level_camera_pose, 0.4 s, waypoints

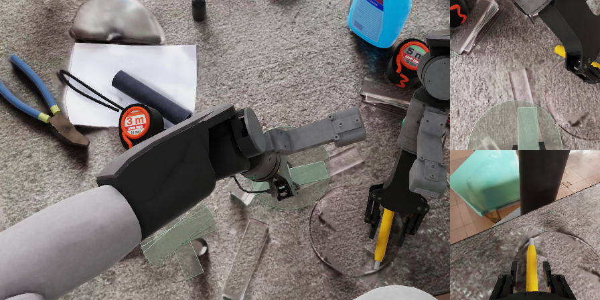R 251 1029 193, -22 59 -77, -96 1 28, 36. L 102 1030 283, 36 93 9, 25 0 -97, 29. Camera 1050, 0 95 30, 100 0 0
R563757298478559423404501528036 L526758321536593509525500403029

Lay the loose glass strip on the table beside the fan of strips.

R563745301478560423404500527036 L525753316536593510525500403015
